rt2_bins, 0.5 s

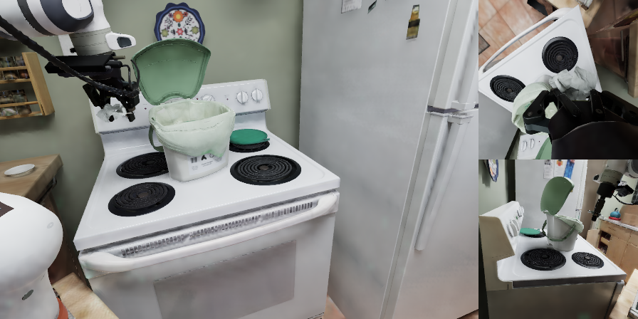R 358 235 234, 16 10 -98, -44 90 2, 55. Camera 7 -445 396, 71 57 -40, 61 -79 -6

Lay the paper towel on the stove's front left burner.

0 129 128 79 125 130 103 94
